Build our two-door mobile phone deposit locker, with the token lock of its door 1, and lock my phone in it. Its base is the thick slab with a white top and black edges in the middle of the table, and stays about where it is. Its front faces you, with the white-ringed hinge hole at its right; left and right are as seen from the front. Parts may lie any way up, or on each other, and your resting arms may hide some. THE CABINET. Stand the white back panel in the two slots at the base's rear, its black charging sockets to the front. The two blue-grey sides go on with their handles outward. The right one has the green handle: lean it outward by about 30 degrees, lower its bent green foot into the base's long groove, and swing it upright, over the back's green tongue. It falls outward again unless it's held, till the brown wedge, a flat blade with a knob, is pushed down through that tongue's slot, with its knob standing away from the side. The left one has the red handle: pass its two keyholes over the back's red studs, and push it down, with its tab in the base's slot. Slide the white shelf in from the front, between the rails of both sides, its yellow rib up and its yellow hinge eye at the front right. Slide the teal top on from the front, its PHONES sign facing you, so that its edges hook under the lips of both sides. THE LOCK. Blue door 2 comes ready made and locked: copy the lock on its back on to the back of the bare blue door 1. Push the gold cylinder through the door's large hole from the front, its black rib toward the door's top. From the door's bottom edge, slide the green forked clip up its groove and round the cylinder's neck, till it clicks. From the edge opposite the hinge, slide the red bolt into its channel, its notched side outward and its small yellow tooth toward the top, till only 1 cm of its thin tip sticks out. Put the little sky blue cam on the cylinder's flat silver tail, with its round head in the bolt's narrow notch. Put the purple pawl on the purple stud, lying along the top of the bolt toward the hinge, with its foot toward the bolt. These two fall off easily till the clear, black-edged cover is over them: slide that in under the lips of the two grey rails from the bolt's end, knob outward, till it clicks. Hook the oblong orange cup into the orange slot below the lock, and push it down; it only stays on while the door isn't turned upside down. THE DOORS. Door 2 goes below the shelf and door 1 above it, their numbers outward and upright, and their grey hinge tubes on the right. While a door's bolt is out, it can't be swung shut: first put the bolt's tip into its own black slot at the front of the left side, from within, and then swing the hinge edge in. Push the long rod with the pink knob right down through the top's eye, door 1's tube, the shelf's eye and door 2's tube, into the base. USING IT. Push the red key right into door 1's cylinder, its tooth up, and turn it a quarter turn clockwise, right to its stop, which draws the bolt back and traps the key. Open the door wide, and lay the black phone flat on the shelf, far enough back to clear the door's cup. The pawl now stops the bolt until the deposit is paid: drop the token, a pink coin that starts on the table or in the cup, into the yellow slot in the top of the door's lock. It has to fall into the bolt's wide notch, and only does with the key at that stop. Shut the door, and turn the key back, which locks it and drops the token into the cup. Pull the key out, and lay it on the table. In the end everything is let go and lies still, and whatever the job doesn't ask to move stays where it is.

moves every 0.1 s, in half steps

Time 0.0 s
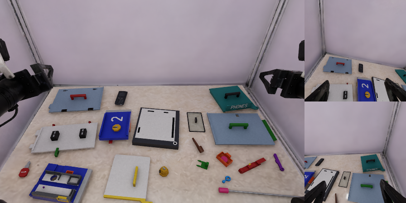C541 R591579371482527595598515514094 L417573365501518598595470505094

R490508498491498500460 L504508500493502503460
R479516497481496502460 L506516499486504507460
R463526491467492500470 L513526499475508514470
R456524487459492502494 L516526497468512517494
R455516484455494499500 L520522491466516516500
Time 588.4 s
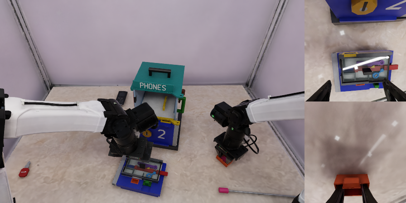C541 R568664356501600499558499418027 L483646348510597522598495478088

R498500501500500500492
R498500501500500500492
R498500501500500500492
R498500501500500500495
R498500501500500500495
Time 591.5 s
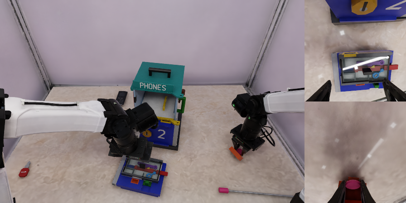C541 R585662363501600499556498417025 L483646348510597522598495478088

R511514499
R513510499
R512506497
R513506494
R513506494
R513506494
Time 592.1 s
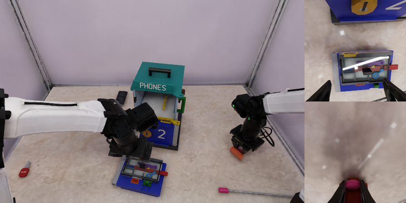C541 R585662363500600499557499417025 L483646348510597522598495478088

R513506494
R513506494
R513506494
R513506494
R513506494
R513506494
R513506494
R513506494
R514504496
R514500498
R516498501
R517494503499500498500
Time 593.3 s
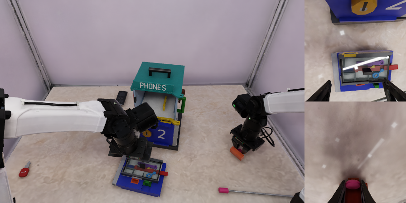C541 R585662364499600499557499418025 L483646348510597522598495478088

R517492508
R519490511
R522486514
R526482519503500496500
R530480521
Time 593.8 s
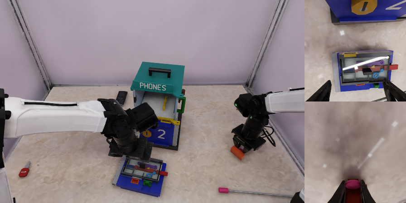C541 R587662364498600498556500417025 L483646348510597522598495478088

R530478521
R531476523
R529474524
R532474527
R532476527
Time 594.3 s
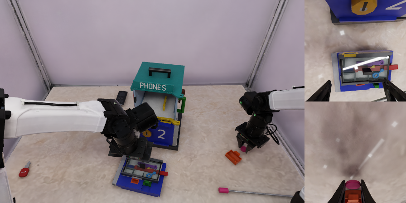C541 R591662367498600498555500417025 L483646348510597522598495478088

R530478526
R525478519
R522478518
R523478520
R524478524
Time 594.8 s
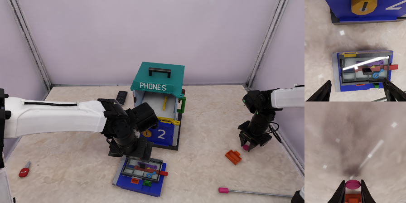C541 R594662369498600498556499417025 L483646348510597522598495478088

R527478525
R521478521
R516478515
R510478513
R510478511
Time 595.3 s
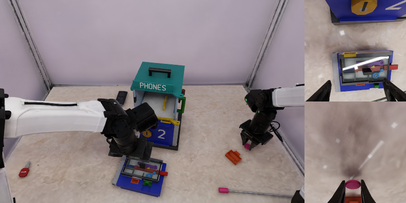C541 R596662370498600498556499417025 L483646348510597522598495478088

R510478511
R510478511
R510480511
R510484507
R508490503
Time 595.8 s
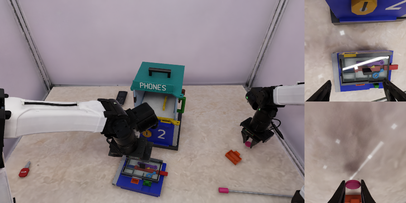C541 R597661371499600499557499418025 L483646348510597522598495478088

R503492501
R501494502
R500494504
R500494504
R497494504
R497494504
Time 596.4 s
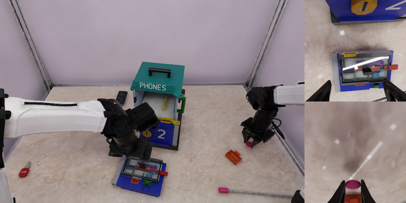C541 R597660371500600499557499418025 L483646348510597522598495478088

R499496503
hold
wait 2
R498510501
R498516501
R498522501
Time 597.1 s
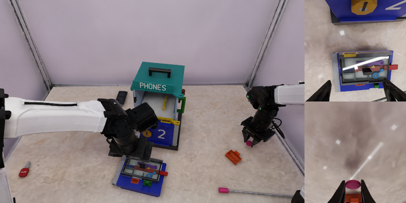C541 R597660372500600500557500418025 L483646348510597522598495478088

R500526500
R500532496
R500536491
R500542487494500501500
R500542482491500500500
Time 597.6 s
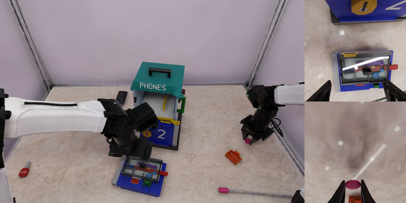C541 R597660374500600505557504418025 L483646348510597522598495478088

R501540478489500501500
R501538478488500499500
R500536476488500499500
R500536476488500499500
R502536475488500499500
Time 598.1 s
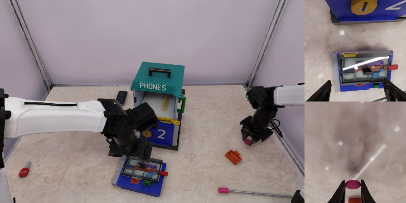C541 R597662374500600503557503418025 L483646348510597522598495478088

R501530478489500501500
R500518487494500501500
R498504496
hold
hold
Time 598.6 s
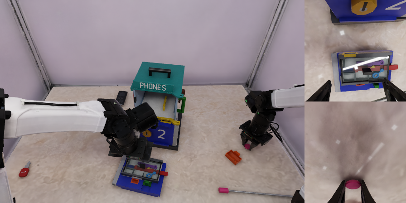C541 R597665372500600500557500418025 L483646348510597522598495478088

hold
R500498500500500500514
R500498500500500500510
R500498500500500500507
hold
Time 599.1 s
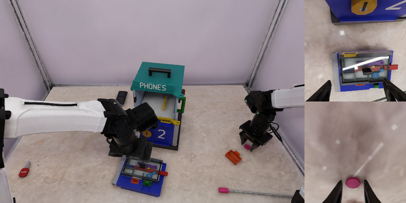C541 R597665371500600500557500418035 L483646348510597522598495478088

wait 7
R500478500
R502456499
R491438491498500505500
R478418490498500510500
R454420482496502520500
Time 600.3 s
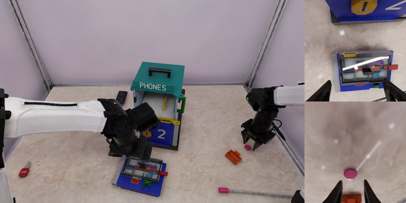C541 R597659369499600497557498418035 L483646348510597522598495478088

R436434468488504526500
R428452459485504529500
R429468461484506527500
R439474469487508524500
R448480478490508520500
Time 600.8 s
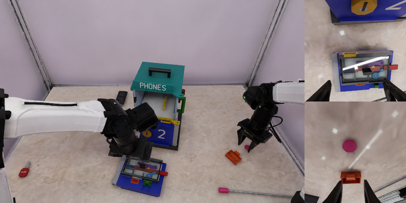C541 R587654363487598488557497418035 L483646348510597522598495478088

R456482481492508517500
R465492487495506513537
R474498492498506510537
R481506493499506507525
R483512492498506505500
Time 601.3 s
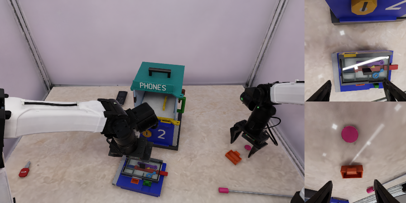C541 R583655361482597485556497417071 L483646348510597522598495478088

R484514494500504504500
R484514499501504506500
R487510500501504506500
R487506501500504504500
R489504501
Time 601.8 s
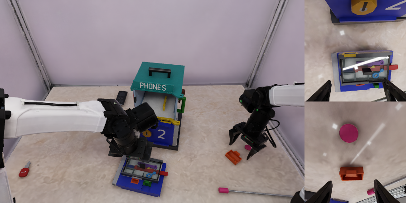C541 R582656360482597486556498417072 L483646348510597522598495478088

R488502499
R490502498
R490502498
R493502499
R495502498
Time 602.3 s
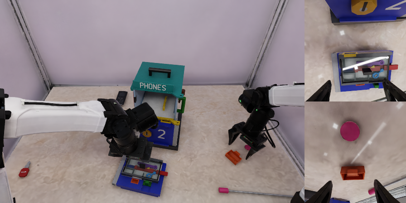C541 R582656360481597486555499416072 L483646348510597522598495478088

R496502497
R497502499
R499502498
hold
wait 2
R494512496500498500500
